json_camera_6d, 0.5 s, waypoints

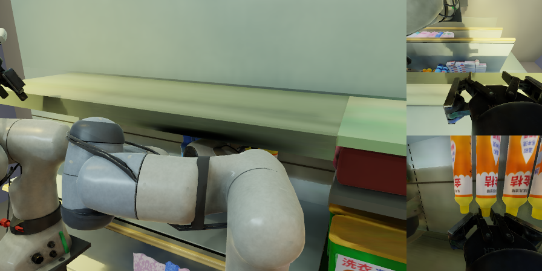R 180 9 1117, 63 -15 76, -77 -21 60, 28. L -582 -115 956, 21 70 69, -90 -13 41, 88. Camera 600, 0 -95 -32
{"right": {"position": [0.180, 0.009, 1.117], "rotation": [-0.069, 0.965, 0.253, -0.775, -0.212, 0.596], "gripper": 0.028}, "left": {"position": [-0.582, -0.115, 0.956], "rotation": [-0.373, 0.706, -0.602, -0.903, -0.127, 0.410], "gripper": 0.088}}

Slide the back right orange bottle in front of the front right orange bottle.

{"right": {"position": [0.148, 0.020, 1.090], "rotation": [-0.058, 0.967, 0.249, -0.793, -0.196, 0.576], "gripper": 0.046}, "left": {"position": [-0.582, -0.115, 0.956], "rotation": [-0.373, 0.706, -0.602, -0.903, -0.127, 0.410], "gripper": 0.088}}
